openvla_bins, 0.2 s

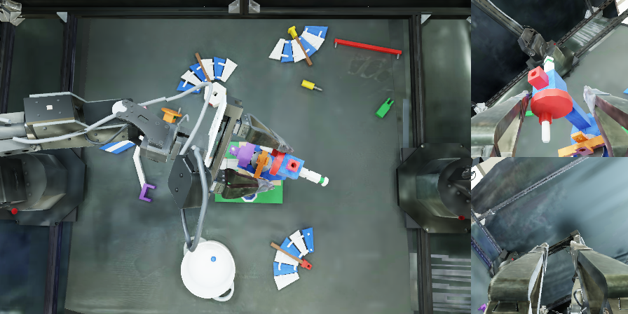R 84 266 281, -98 16 -15, 5 -53 -84, 20. L 59 15 420, 94 30 18, -35 83 44, 56. Camera 694, -2 -9 -100

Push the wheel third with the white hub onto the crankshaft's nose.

128 128 128 128 128 128 88 121 126 126 128 128 128 236
